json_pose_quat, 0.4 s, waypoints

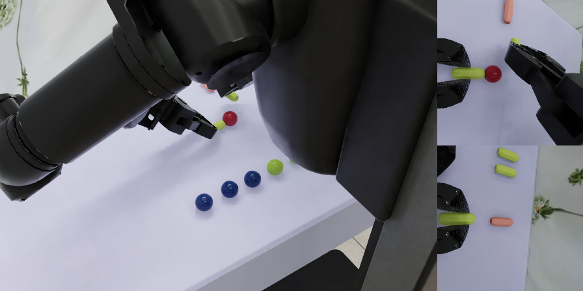R 393 -59 51, 59 3 -81, 7 -100 1, 17. L 338 18 19, 7 -69 -72, -100 -10 0, 17. Camera -402 466 823, 60 -38 -70, -53 -85 0
{"right": {"position": [0.393, -0.059, 0.051], "rotation": [0.006, -0.951, -0.036, -0.308], "gripper": 0.017}, "left": {"position": [0.338, 0.018, 0.019], "rotation": [0.252, 0.688, -0.622, 0.277], "gripper": 0.017}}

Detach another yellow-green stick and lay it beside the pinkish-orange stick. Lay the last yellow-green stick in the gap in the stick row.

{"right": {"position": [0.394, -0.057, 0.064], "rotation": [0.009, -0.950, -0.035, -0.310], "gripper": 0.007}, "left": {"gripper": 0.007}}
